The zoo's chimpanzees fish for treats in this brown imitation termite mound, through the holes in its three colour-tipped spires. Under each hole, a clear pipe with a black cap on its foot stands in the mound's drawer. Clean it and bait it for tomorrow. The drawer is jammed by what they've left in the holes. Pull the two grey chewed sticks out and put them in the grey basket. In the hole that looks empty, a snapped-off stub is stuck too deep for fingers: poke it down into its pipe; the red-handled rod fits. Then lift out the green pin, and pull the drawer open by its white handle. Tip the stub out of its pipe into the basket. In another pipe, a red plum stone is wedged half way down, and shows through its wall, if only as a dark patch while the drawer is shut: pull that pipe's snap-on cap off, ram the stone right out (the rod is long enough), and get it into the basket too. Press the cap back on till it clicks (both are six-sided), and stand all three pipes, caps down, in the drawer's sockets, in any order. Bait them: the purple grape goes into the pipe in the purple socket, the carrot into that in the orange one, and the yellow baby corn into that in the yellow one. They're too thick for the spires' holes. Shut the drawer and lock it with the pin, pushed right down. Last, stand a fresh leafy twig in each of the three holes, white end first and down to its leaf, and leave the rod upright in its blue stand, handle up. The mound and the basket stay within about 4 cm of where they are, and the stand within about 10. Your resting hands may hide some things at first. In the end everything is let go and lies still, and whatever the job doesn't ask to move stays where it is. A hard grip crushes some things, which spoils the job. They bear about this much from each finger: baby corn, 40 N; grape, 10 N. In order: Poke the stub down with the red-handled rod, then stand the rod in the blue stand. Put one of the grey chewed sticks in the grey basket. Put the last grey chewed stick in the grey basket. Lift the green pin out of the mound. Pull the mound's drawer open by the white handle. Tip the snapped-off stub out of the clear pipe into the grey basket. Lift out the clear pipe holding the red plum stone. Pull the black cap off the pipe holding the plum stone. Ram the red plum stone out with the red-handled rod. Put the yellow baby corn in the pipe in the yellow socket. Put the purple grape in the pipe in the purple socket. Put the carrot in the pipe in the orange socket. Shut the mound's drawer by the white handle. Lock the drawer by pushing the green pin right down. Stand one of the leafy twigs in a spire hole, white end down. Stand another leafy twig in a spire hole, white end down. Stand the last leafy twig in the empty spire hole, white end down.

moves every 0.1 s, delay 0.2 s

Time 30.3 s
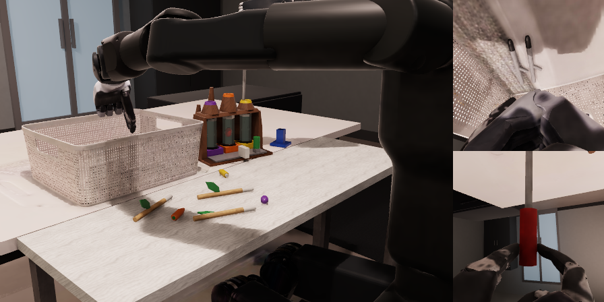C517 R515517558467554577407495464017e613485537 L446565506542589517462500592029e484513428

R503533490497497494490
R503532488496497493490
R503531488496497493490
R503531487496497493490
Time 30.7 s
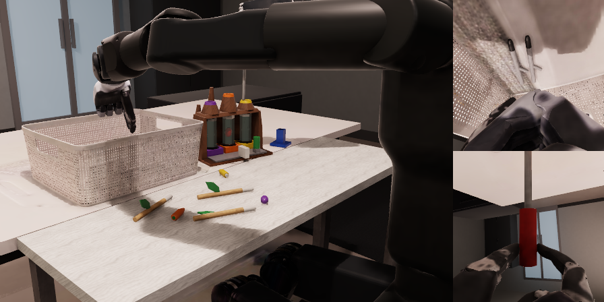C517 R515517560466553578407493464017e614486537 L446565506542589517462500592029e484513428

R503531487496496493490
R503531487496496492490
R503531487496496492490
R503531487496496492490
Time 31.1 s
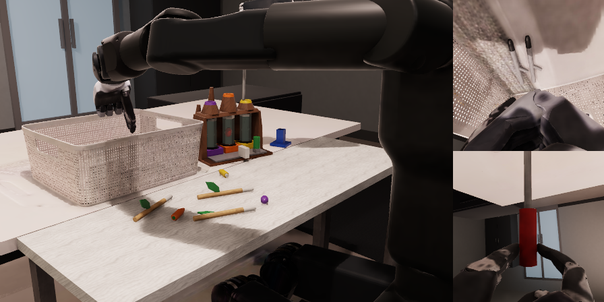C517 R515517560466552578407492465017e614486537 L446565506542589517462500592029e483512427

R503531487496496492490
R503531487496496492490
R503531487496496492490
R503531487496496492490
R503531487496496492490
R503531487496496492490
R500500500500500500490
hold
R500504498
R500505498
R500500498 L500485499
R501496499 L500470499
R501492500 L500458499501501501500
R501492500 L497465500
R500489499501495501490 L503474497503504507506
R497480497502490504490 L510479494503508512506
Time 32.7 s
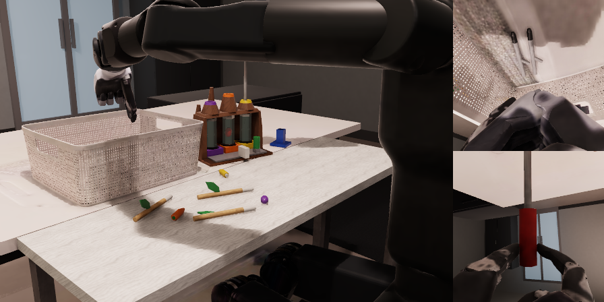C517 R515519560468554578407495465017e614486537 L446557506542589517463500593029e482507425

R498479497503486504490 L515481490503511515508
R499480498503484504490 L514480489504511516507
R500479500503484504490 L516482489505511516507
R500479500503484504490 L517484489504511516505
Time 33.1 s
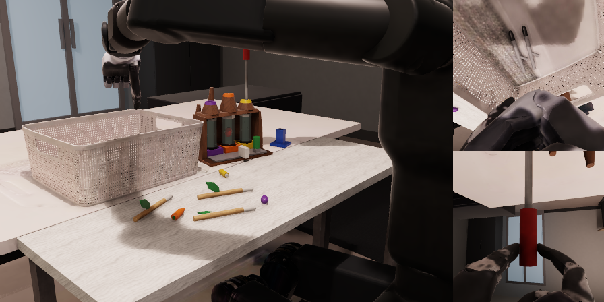C517 R515520558458554572413498450017e616486537 L450549505528594517474490596034e479499416

R499479500504483504490 L517485488504511516506
R499478500504483504490 L516484489504512516505e497490476
R499479501502490504490e500486496 L516484489504511516505
R498480503501498504490e499484495 L516484490505511515500
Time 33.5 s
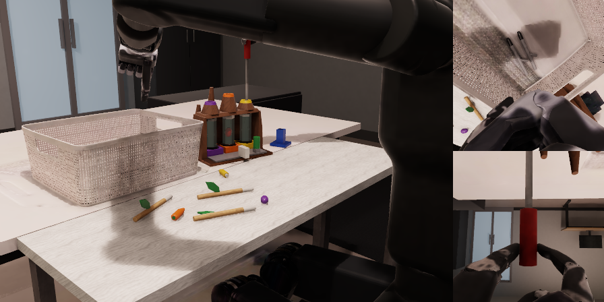C517 R516519556441553561428501430017e619485538 L457544501508598519493481598037e477494406

R497479501503500504490 L518484491505511515500
R495477499503499505490 L516484490504511516500
R495479500502499505490 L516486489504511516500
R496480500502499505490 L516485489504511516500
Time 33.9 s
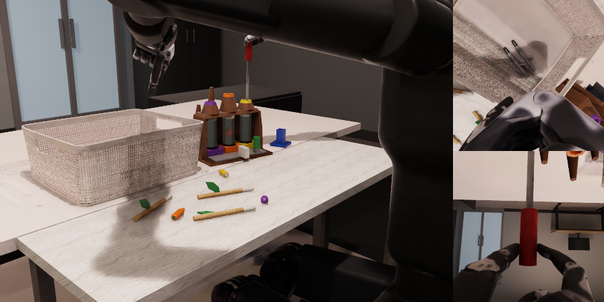C517 R517520556439554558432501427017e618483537 L463538498489596526513476596038e477490399

R497484500501500504490e499488496 L516486489504511516500
R498489499501500503490e498488496 L516485490504511516500
R499493498 L516486490504510516500
R498497498 L516486490504510516500e500501483
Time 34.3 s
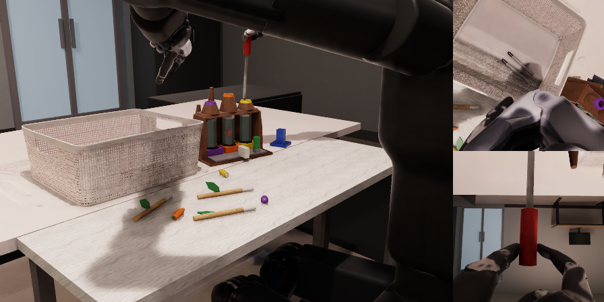C517 R516516557438551559431500428017e618481536 L470533494471589534534476591038e477488393

L516486490504511515500e499503482
L514487489504510514500
L514489488504510515500
Re497491496 L516487489504511516500
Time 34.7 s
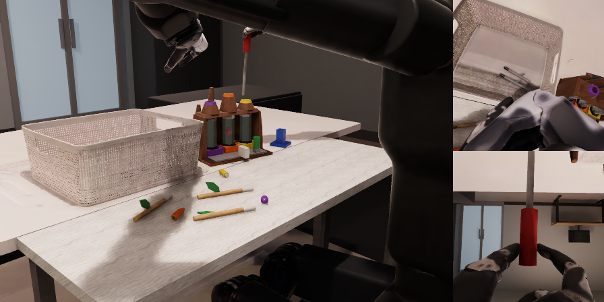C517 R516514557437550560431500427017e618479536 L476527491457578545553481583038e477487387

Re497491496 L509492493502506509500
R499498499 L507492494502505508500e499506490
R498497498 L508491495503506510500e499508489
L508493493502506508500
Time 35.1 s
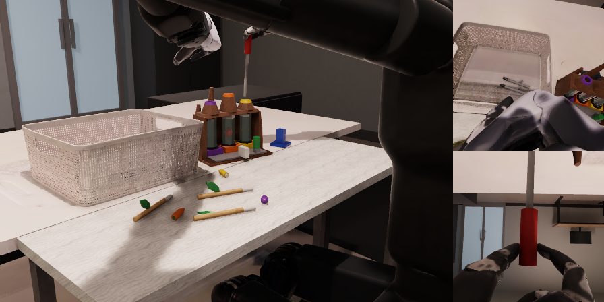C517 R517515558437550560431500428017e618478535 L482523488450568554566489574038e478486383

R501502501 L503498495501503504500
L503497496501502504500
L504496497501503506500
Re498494497 L505496496501504506500
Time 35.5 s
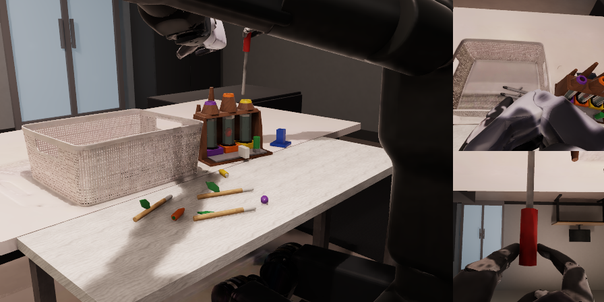C517 R516514557437549560431500427017e617477535 L484521486448561560572493570038e478488380

Re497493497 L505495496501504505500e499506493
L505495496501503506500e499507493
R499498499 L504496497501503505500
L501500498
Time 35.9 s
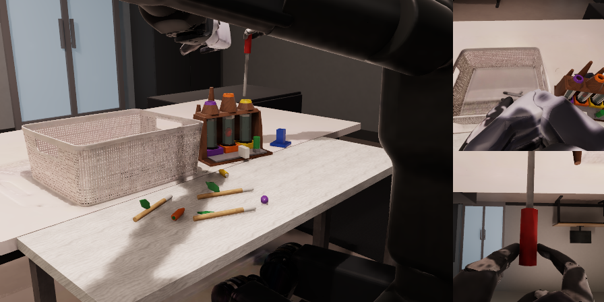C517 R517515558437550560431500428017e617476534 L487519485446555564576498565038e478488378

hold
hold
hold
hold
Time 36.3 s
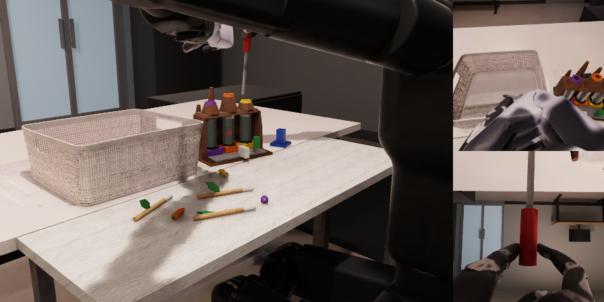C517 R516514557437549560431500427017e617476534 L488518485446553565577500564038e478489377

hold
hold
R499500499498499498490
R497500499496499497490
R497500501496500496490
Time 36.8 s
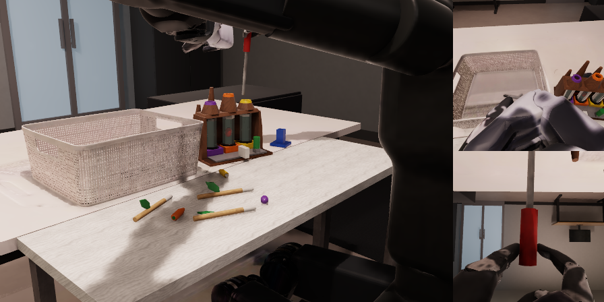C517 R516514557437550559431499427017e616475534 L487519485446553565577500564038e478489377

R498500502497500496490
R499502501498500497490
R499505501e494494496
R500507500e495494496
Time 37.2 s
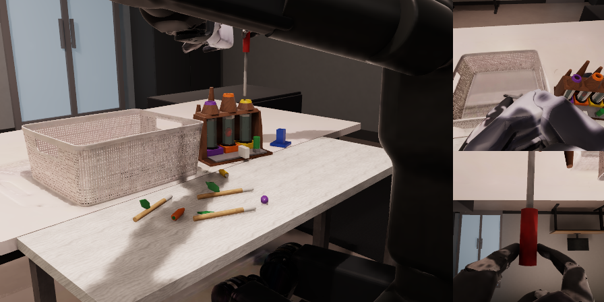C517 R515514557439556556432499427017e614475533 L487519485446553565577500564039e478489377

R499504500
R498500498
hold
hold
